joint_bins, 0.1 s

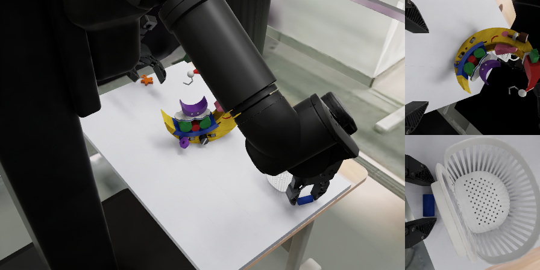R joints -11 -51 45 -92 5 40 44, 331 -328 19, 4 13 -99, 93 -36 -1, 57. L joints -13 44 -48 -44 36 -25 -84, 230 249 97, -16 -91 -37, -88 -4 47, 108. Camera -320 -720 898, 45 58 -68, 79 -61 0

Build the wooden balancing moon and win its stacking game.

128 129 128 130 128 127 128 134 128 128 128 128 128 128 128 254
